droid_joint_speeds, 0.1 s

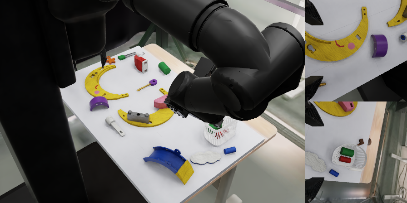R joints 4 -86 64 -135 -68 -2 -42, 244 -262 176, 55 15 -82, 26 -97 0, 107. L joints 18 74 -39 -113 -26 5 -43, 135 303 66, -11 -24 -96, -91 42 0, 107. Camera -320 -720 898, 45 58 -68, 79 -61 0

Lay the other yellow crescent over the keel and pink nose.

[0.00, 0.00, 0.00, 0.00, 0.00, 0.00, 0.00, 0.01, -0.09, -0.27, -0.11, 0.27, -0.18, -0.09, -0.01, 0.16]
